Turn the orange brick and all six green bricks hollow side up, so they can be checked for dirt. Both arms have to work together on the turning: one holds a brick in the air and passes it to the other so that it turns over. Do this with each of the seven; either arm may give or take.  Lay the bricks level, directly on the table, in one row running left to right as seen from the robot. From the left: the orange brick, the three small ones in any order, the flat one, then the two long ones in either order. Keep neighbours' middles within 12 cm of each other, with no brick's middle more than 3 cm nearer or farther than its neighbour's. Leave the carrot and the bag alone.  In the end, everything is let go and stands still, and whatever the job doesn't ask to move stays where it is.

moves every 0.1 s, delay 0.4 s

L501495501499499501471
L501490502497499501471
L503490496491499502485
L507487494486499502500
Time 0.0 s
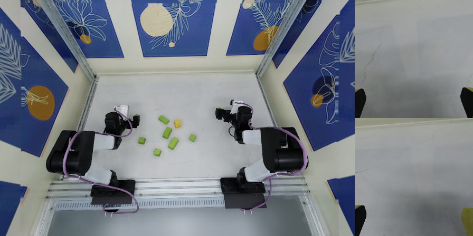C559 R567691379488543589599511507093 L427695374507548588599505489093

L510492484481500502500
L511503474475499502500
L511513462470499503500
L512515456468499503500
L512511453469499504500
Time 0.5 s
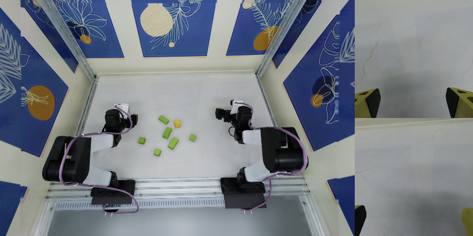C559 R567691379488543589599511507093 L429691372508556582599505487065

L510507452469498504500
L509505451470498505500
L508503451470497505500
L507502449470497506500
L506501448469497506500
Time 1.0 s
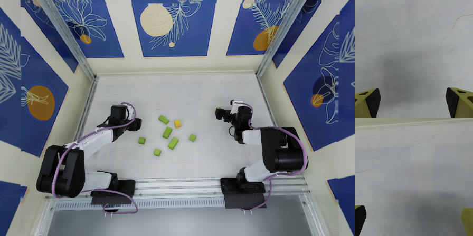C559 R567691379488543589599511507093 L436695359508581558598503483065

L505503447468498507500
L504503446467498508500
L504500447467498507500
L503497450467498507500
L501494455469497506500
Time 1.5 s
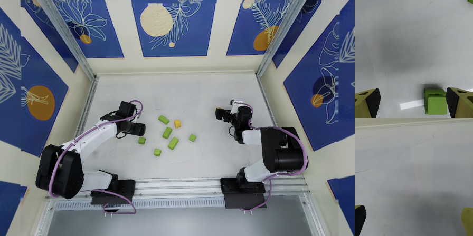C559 R567691379488543589599511507093 L442694345505595530598501482065

L501493458470498505500
L500493464476498504500
L500493468480499503500
L499494474485499503500
L499494479488499502500
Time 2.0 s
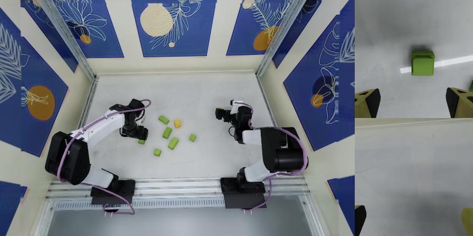C559 R567691379488543589599511507093 L444694335497600499598503482065

L500495488493499501500
L502496496497500500500
L503497501500500499500
L504497505502500499500
L505498508504500498500
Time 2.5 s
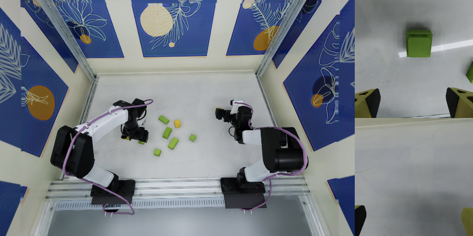C559 R567691379488543589599511507093 L444693331496599489598502483065

L504498508504500498500
L504498508504500499500
L503498506503500499500
L502498506503500499500
L501498504503500499500
L500498501
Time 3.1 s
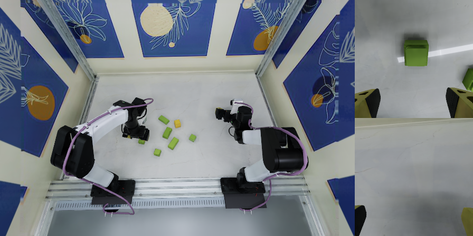C559 R567691379488543589599511507093 L446694334498600495599501483065

L499498498
L498498496
L498498494
L498498494
L498498494
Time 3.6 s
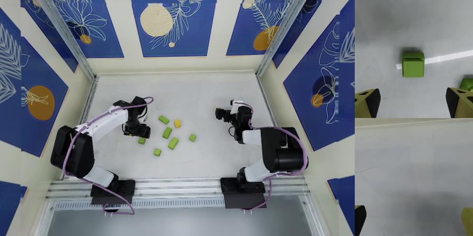C559 R567691379488543589599511507093 L447694337500600500599500483065

L498498494
L498498494
L498498494
L498499494
L498500494
L498500495
L498500495
L498500495
L498500495
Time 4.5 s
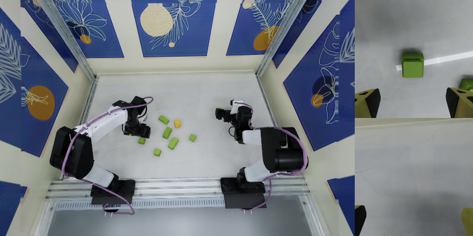C559 R567691379488543589599511507093 L447693337501600501599499483065

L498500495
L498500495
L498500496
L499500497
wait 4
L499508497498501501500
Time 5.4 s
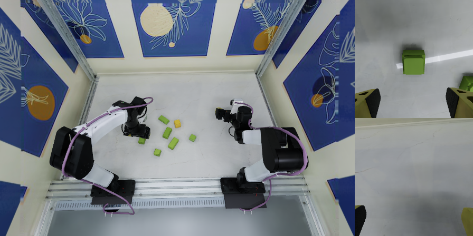C559 R567691379488543589599511507093 L447693336500600499599500483065

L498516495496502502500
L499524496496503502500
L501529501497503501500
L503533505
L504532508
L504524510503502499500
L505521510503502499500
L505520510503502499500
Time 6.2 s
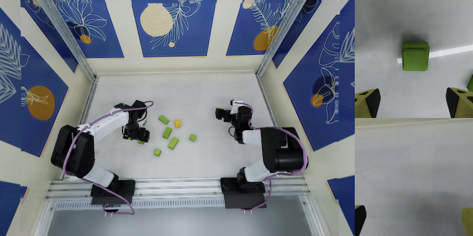C559 R567691379488543589599511507093 L445700333497600493598501483065

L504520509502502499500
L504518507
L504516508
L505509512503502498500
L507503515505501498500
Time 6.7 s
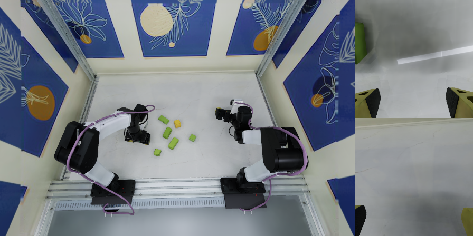C559 R567691379488543589599511507093 L445706333498600494598501483065

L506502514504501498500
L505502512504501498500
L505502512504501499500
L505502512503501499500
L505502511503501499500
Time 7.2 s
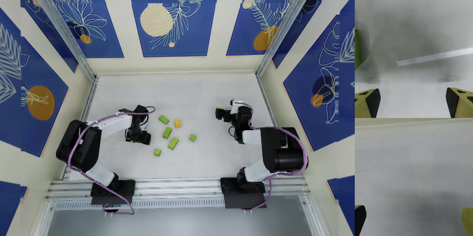C559 R567691379488543589599511507093 L446708334498600495598501483065

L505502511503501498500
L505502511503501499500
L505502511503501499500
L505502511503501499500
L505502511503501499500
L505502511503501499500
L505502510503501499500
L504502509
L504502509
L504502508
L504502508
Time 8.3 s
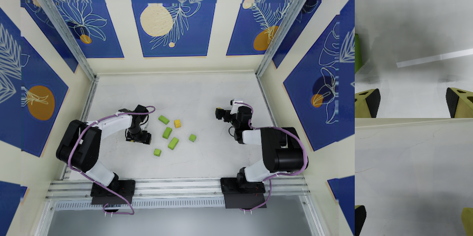C559 R567691379488543589599511507093 L446708335499600496598501483065

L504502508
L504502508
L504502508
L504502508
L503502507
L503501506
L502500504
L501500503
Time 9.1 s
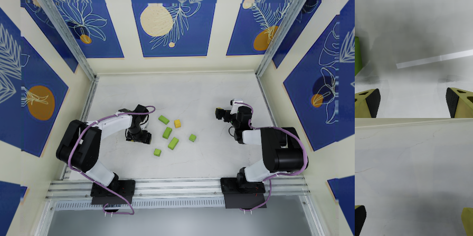C559 R567691379488543589599511507093 L446708335499600497598500483065

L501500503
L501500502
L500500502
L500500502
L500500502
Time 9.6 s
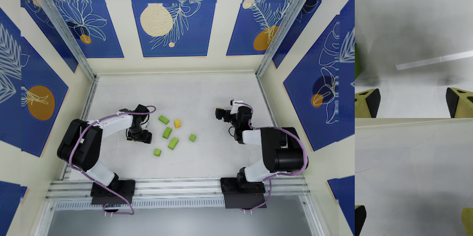C559 R567691379488543589599511507093 L447708336500600498598500482065

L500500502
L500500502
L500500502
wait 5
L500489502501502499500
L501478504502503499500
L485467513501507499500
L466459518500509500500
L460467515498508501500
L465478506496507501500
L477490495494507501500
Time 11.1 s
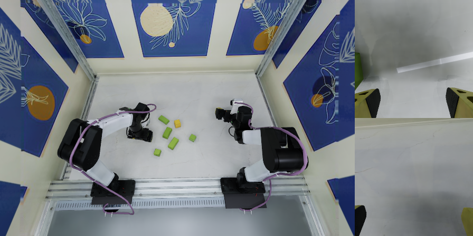C559 R567691379488543589599511507093 L449705340501600501597499478065

L482495493493506501500
L485498494494504501500
L486499495494502501500
L488500494494501500500
L490500494495501500500
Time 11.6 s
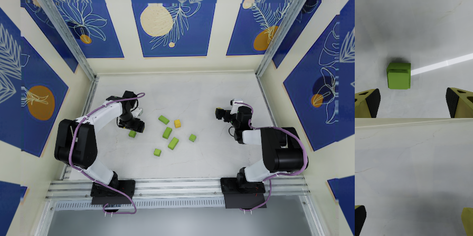C559 R567691379488543589599511507093 L437696349501600503596500471065

L492502492495500500500
L495504490494500500500
L497504490495500500500
L498503490497500500500
L498501490
